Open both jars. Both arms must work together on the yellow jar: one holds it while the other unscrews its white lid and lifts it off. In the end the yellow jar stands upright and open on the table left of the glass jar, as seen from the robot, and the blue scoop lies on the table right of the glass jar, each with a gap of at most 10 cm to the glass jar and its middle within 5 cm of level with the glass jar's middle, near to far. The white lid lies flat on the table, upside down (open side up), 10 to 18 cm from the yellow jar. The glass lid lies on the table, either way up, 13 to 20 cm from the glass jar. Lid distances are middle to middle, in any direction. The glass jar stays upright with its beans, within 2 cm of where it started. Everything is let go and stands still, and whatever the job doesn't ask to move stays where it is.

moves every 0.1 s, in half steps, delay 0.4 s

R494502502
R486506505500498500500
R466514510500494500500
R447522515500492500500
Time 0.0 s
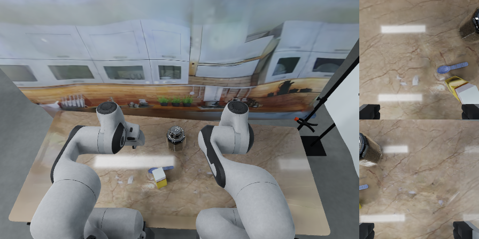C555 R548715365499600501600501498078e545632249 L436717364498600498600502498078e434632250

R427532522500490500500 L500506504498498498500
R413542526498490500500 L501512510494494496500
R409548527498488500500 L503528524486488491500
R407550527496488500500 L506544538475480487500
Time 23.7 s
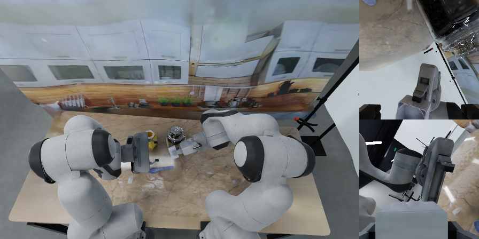C555 R491738366405509471491583555053e566635316 L473745371599506513491458590078e427632317

R498526492492502500490 L511480471512488495500
R498526492494502500490 L509480476512490495500
R498526492 L511480475512490495500
R498526492 L511480477510490495500
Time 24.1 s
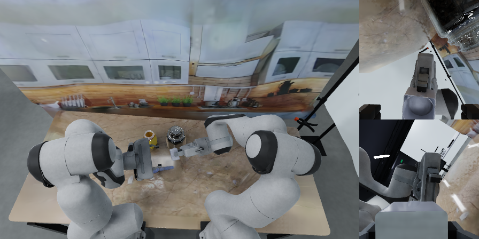C555 R491739366403501474487585551053e574639320 L475745366598504518486455588078e428631315

R496524492 L511480479510492497500
R496524492 L507480482510494497500
R496520492 L503480486508494498500
R498514494 L501480490508494498500
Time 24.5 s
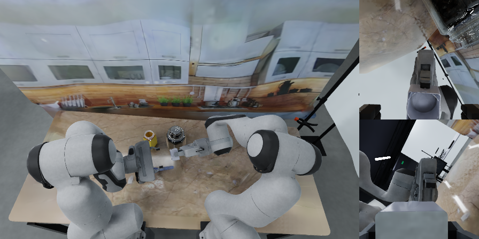C555 R491740366403499475486586550053e575640321 L477745364598503521482453587078e428630314

R500508496 L502482492508494498500
L502482492508494500500
L502482492508496500500
L502484492506496500500
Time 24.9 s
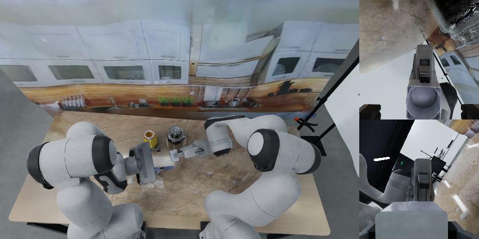C555 R490742365403500475487587548053e576642322 L478745362597502522481453586078e429630313

L502488494
L500494496
hold
hold
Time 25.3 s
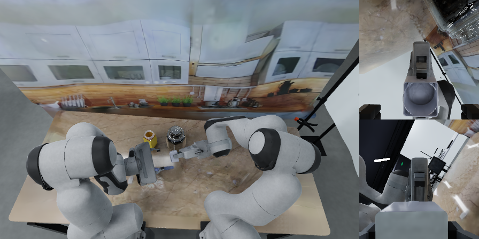C555 R490743365403499476487587548053e577643323 L478744362597501524479451585078e429630312

hold
L500504504
L500504504
L500504504
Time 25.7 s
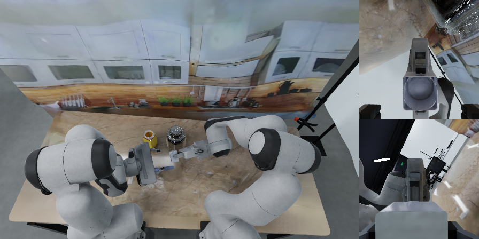C555 R490743365403499476487587548053e577643323 L478742361597501525479450584078e430629309

L500504502
L500504502
L500504502
L500504502
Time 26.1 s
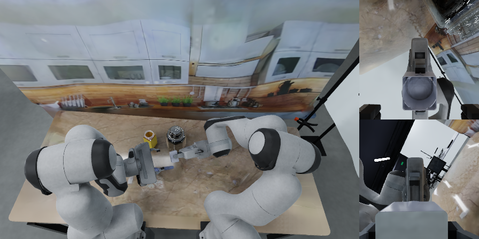C555 R490743365403499475487587548053e577642323 L478742361597501525479450584078e430629309

L500504502
L500502502
hold
hold
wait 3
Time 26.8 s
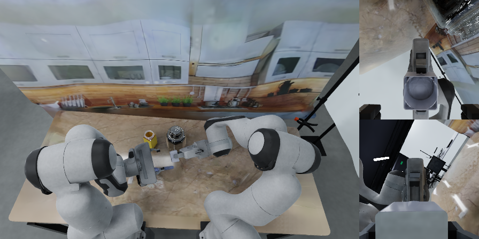C555 R491743365403500475488587549053e576642323 L478743361597501525479450584078e430629310

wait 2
R502498500498500500506 L506500500
L512500501
L528500505
L540500508
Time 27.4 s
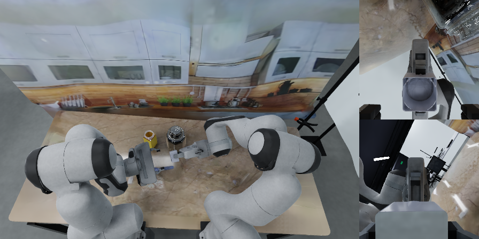C555 R490743365403500475487586549053e576642323 L478743361597500525479450584078e430629310

L557502511
L567504515
L563506515
L557508513
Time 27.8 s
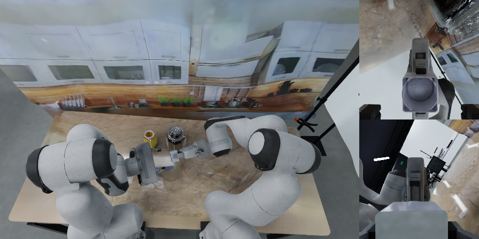C555 R491743365403500475487587548053e576642323 L481742362597500525478450584078e431629310

L539508512
L525508511
L510508507
L502508506
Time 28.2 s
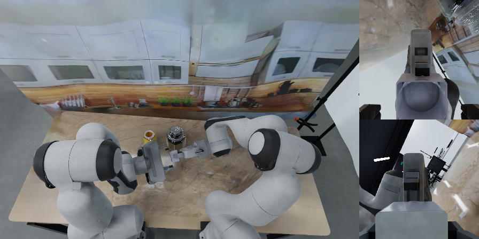C555 R491743365403500475487587548053e576642323 L489742363597499525478450584078e434629311

L498508504
L498508504
L498508504500498504495
L498506502500500502495
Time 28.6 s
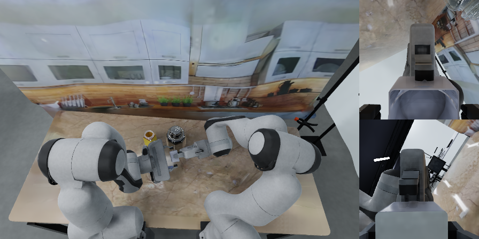C555 R491743365403500475487587548053e576642323 L494742364597499524478450584078e435630312

L500504500500500502491
L500502500500500502491
L500500500500500500491
hold
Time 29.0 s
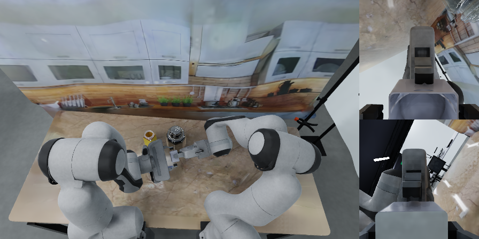C555 R491743365403500475487587548053e576642323 L494742365597500525478450584071e435630312

L500500498500500500496
hold
hold
hold
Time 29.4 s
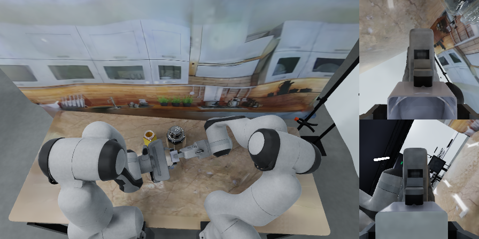C555 R491743365403500475487587548053e576642323 L494743365597500525479450584057e435630312

hold
hold
L500500498500500500495
L500500498500500500495
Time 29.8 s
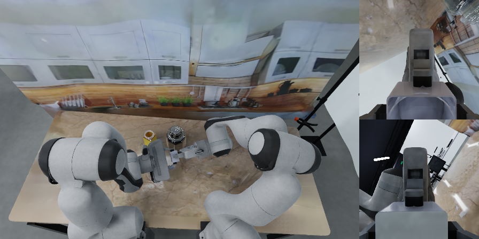C555 R491743365403500475487587548053e576642323 L494743365597500525479450584053e435630312

L500500498500500500495
L500500498500500500506
hold
R498500502500500500525
R498500502500500500525
R498500502500500500516
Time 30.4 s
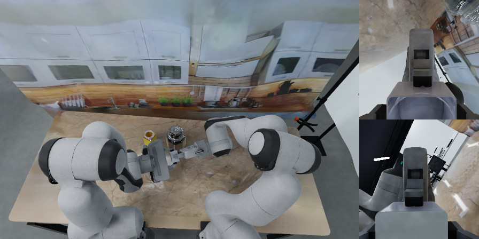C555 R491743365403500475487587548053e576642323 L494743365597500525479450584052e435630312

hold
hold
hold
R504500502
R510500503
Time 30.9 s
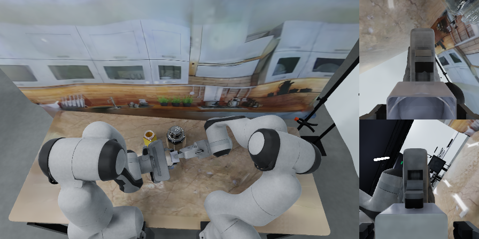C555 R491743365403500475487587548078e576642323 L494743365597500525479450584052e435630312

R528500509
R547500512
R563502513 L492502502498500504500
R571504514 L486506505496498508500
R561506509 L469516512489494519500
R546506506 L453522516483492529500
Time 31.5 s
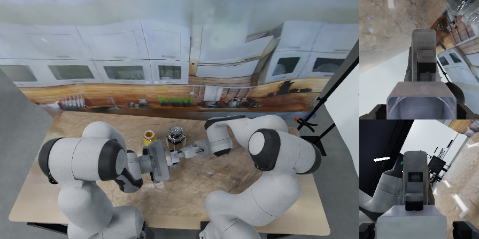C555 R492742366403500475487587548078e577642322 L494743365597500525479450584052e435630312

R524504505502498496500 L435526523476488537500
R510504505501498490500 L425524526474486541500
R501504514503498476500 L421522526472486543500
R497504524504500464500 L419522524470486544500
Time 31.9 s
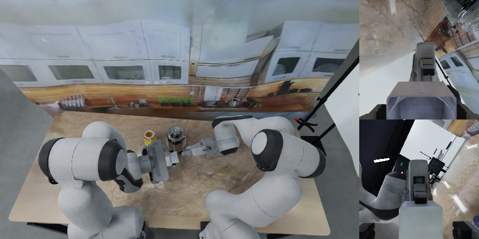C555 R500742368403500476488587548078e578642321 L492746365596507526481450585052e435629312

R490504535508502452500 L419524524470484544500
R484502543509504441500 L419524526470484544500
R482500545509506437500 L421526528470484544500
R482500545509508435500 L423528530470486546500
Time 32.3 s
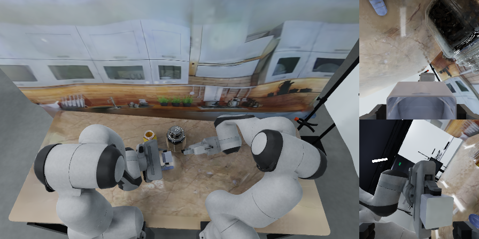C555 R502742371403505477493587548078e575640319 L481754369589534530486458590052e436628306

R484500547509508435500 L425530530470486546500
R488502547511510435500 L430530532470484546500
R490500549511510437500 L430532532470484546500
R490500549511510439500 L432538534470484546500
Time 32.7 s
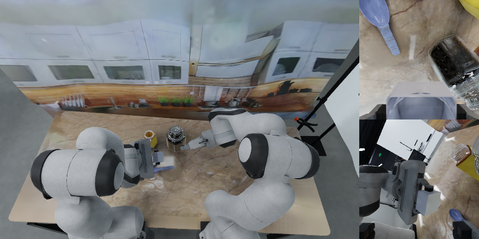C555 R501742377406527478513585550078e565634315 L470759371577555531487466593052e436627302

R492500546509508439500 L430542534470484546500
R494500546509506439500 L430546536470482546500
R494500548509506439500 L430548538470482546500
R495498550509506441500 L430548538472480545500
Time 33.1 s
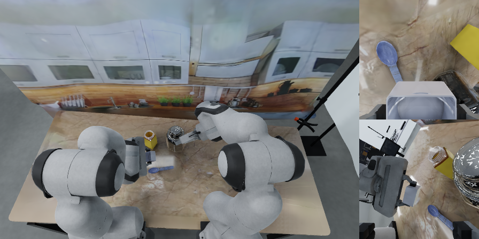C555 R498742384418554483539576552078e551629309 L458764374559576526488476596052e437627303

R493498552511508443500 L428550540472480545500
R491498555511508445500 L426550540474480545500
R489498555511508445500 L424558538476478545500
R487500553510506451500 L428560536478478543500
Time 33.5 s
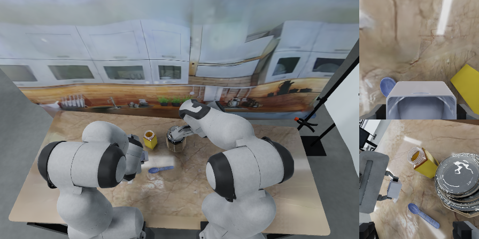C555 R496741391441580489564556553078e543627305 L446771377534593516486489598052e437629310

R488504543506506468500 L448550531486482533500
R488508543505506472500 L467550528491486522500
R492512542505506474500 L481550525497488516500
R492514542505504476500 L485548523499490512500
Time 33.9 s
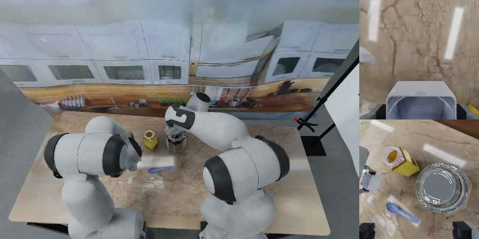C555 R496739398468595494580530553078e541628305 L435778380512599503481499598052e437633319

R490514535503502484500 L487538521501492510500
R490518531501502484500 L489530521502494506500
R492520530499502482500 L491522520502494506500
R491522528499502480500 L493516520502494504500
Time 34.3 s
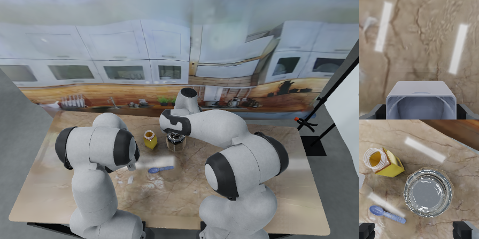C555 R495739402485599499585514551078e542629309 L432785381503600499478502597052e440637326

R489522529499502482500 L495514518504494502500
R491526522499500490500 L497510518504494502500
R493528516 L497506518504494502500
R497530512 L495502518504494502500
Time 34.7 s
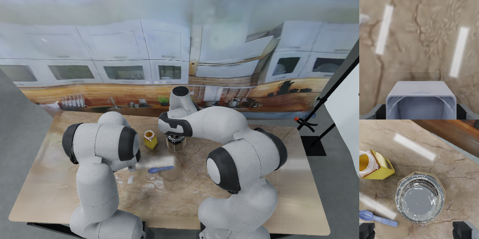C555 R494740405495600500587504549078e544630313 L431789381501600498477502597052e441640331

R497526512 L495500518504494502500
R497520512 L495500518504494502500
R495516510 L495500516504494502500
R495512510 L497500514502494500500
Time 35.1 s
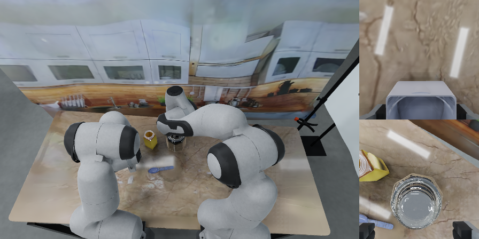C555 R494742407500600501587500549078e544632316 L431790381500600498478502597052e441641332

R495512510 L496502508
R495512510 L498502504
R494512508
R494510506
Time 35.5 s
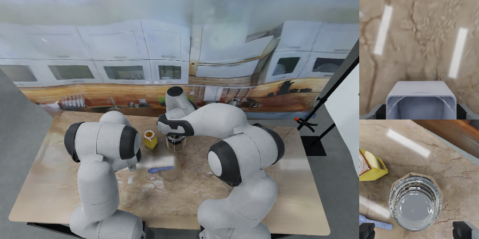C555 R494743407500600500587500549078e545632318 L431790383500600499476501597052e441641332

R496506506
R498502504
hold
hold
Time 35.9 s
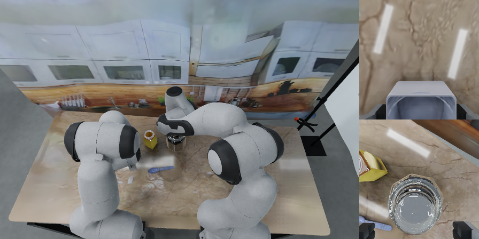C555 R494744407500600500587500549078e545633319 L430790384500600499475501597052e441642333

hold
hold
R502498498
R502498498
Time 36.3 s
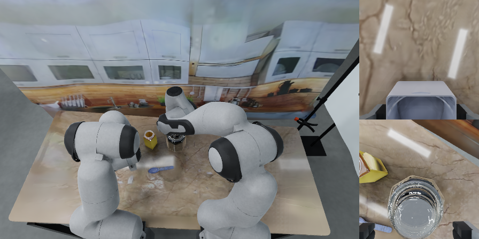C555 R493745408499600500587501549078e545634320 L430790384500600499475501597052e441642333

R502498498
R502498498
R502498498
R502502498 L500498500500500500526
R502508498 L500498500500500500526
R502524500 L500486500500500500518
R500540500 L500474500
R500550498 L500444500
R498554498 L500416498
R498548498 L506408492
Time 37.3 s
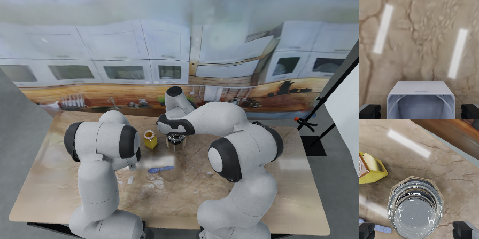C555 R493745409500600500587500549078e545634320 L430790384500600499475501597078e441641333

R498538500 L509398488
R498528500 L511394481
R498522500 L511404479
R498514500 L511420477
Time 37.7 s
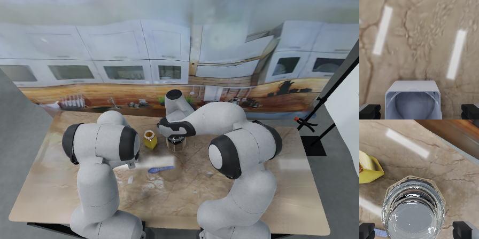C555 R493750408500600501587499550078e546635323 L429783386499600500475500597078e441638327

R498512500 L511434477
R498510500 L511458477
R498508500 L511476479
R498508500 L511488481
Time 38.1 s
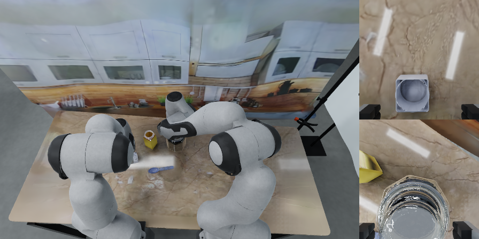C555 R493753408500600501587500550078e546636325 L429770386498600500476500597078e439631316

R500508500 L509496484
R500508500498502500493 L507496488
R500506500498500500493 L504496494
R498504500500500500486 L502496498
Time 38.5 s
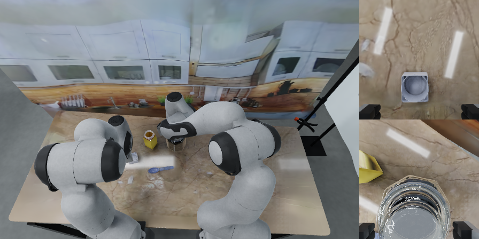C555 R493753408500600501587500550078e546637326 L429765385499600500475499597078e436629309

R498500502500500500486
R498498502500500500486
R500498502500500500493
R500498502500500500493
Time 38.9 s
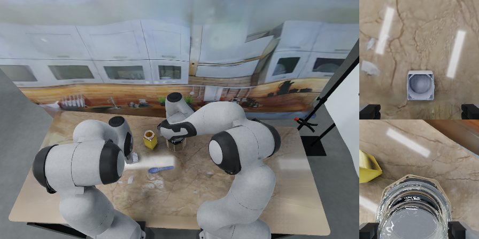C555 R493754408500600500587500549062e547637326 L431765383500600499475501597078e435628308

R500490502500500500493
R500480502
R500468502
R500456502
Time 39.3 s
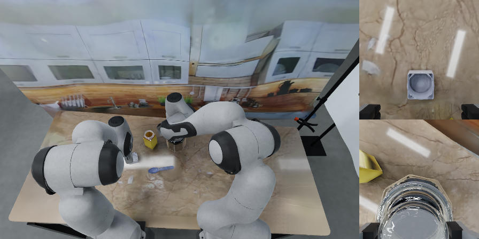C555 R493754408500600500587500549062e547637326 L431765383500600499475501597078e435628307

R500448502
R500444500
R500440500
R502440500
R502446496
R505456490
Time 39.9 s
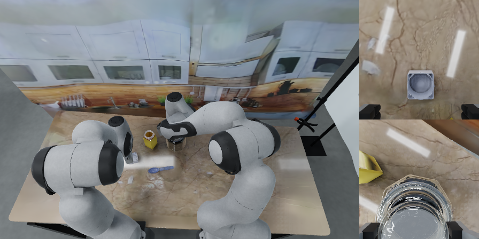C555 R493753408500600500588500548062e546637326 L431765383500600499475501597078e435628307

R507460488
R507468486
R507472488
R505476488
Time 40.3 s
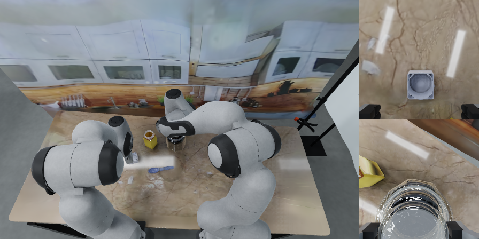C555 R492748410500600502588499548062e546635323 L431765383500600499475501597078e435628307

R505480486
R505480486
R505480486
R505482490
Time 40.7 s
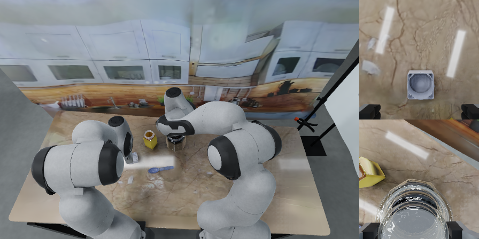C555 R493746410500600502588499548062e545634322 L431765383500600499475501597078e435628307

R504486492
R504494494
R502500496
R502506496
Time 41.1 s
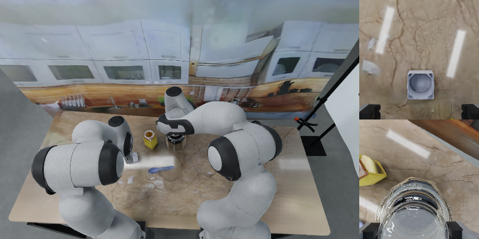C555 R493745409500600500587500549062e545634321 L431765383500600499475501597078e435628307

R502506496
R500506498
hold
hold
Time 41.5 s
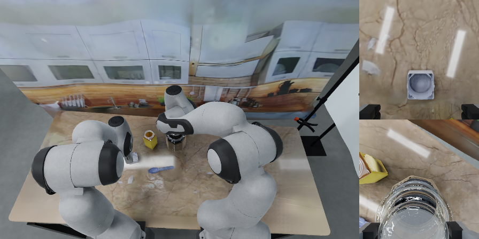C555 R493743409500600500587500549062e545633319 L431765383500600499475501597078e435628307

R498500504
R498500504
R498500504
R498500504
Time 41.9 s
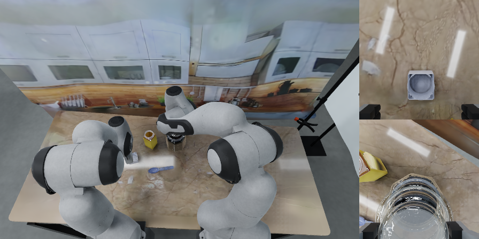C555 R493744408500600500587500549062e545633319 L431765383500600499475501597078e435628307

R504500498500498502490
R510500491500494500490
R527500473500482500490
R542500456500474500490
R559498439502466500490 L506500498
R571496430504460498490 L512500495
R576494424504456496490 L533500486
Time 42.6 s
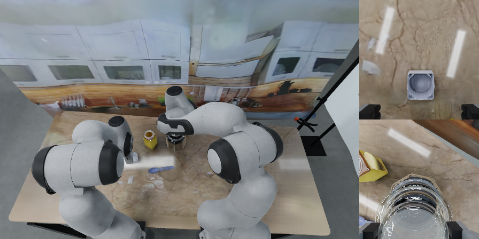C555 R494744408499600499585501552062e545632318 L431765384500600499475501597078e435628307

R578494420506456494490 L551500479
R576494420506454494490 L570500468500500500500
R576496420506454492490 L584500460
R568514428506450494490 L592496455502502500500
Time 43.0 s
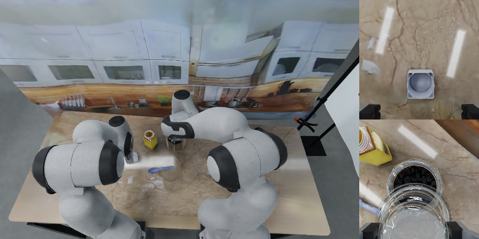C555 R502745400496600498574504567062e542629309 L432765384500600499475501597078e436628307

R563532437506448494490 L592492453
R547556449506448496490 L592490453
R534574458504448498490 L590488453
R522588469500450500490 L588492453506500496493
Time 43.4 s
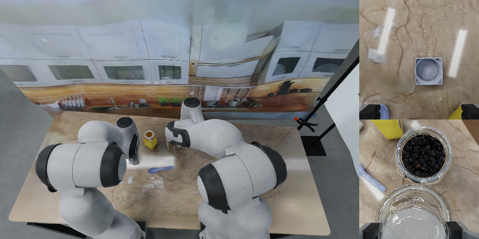C555 R512745389498600498557503582062e536626298 L442766381499600497476502597078e437628307

R513596479498450500490 L586494454506500496493
R505604488498452502490 L580510456504500498486
R504610492496454506490 L574526458504500498486
R502610494494462508490 L560544465504500498486
